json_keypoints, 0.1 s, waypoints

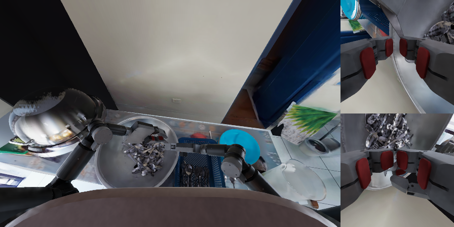R 383 35 183, 31 72 -62, -19 68 70, 5. L 450 40 185, 26 -65 -71, -19 69 -70, 21. Base. Head 0 50. Camera 78 0 892, 63 0 -77, 0 -100 0
{"right": {"points": [346.1, -51.7, 256.8, 385.9, 26.2, 173.7, 381.1, 43.6, 191.6]}, "left": {"points": [419.3, 118.2, 270.1, 446.4, 54.1, 170.1, 454.3, 25.7, 199.0]}, "base": [0.0, 0.0, 0.000], "head": [0.000, 0.878]}

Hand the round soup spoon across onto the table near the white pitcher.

{"right": {"points": [346.0, -52.1, 254.4, 386.0, 26.9, 172.6, 381.3, 43.2, 189.5]}, "left": {"points": [419.6, 117.8, 270.6, 446.2, 55.0, 169.4, 454.5, 24.3, 200.2]}, "base": [-0.1, 0.1, 0.001]}
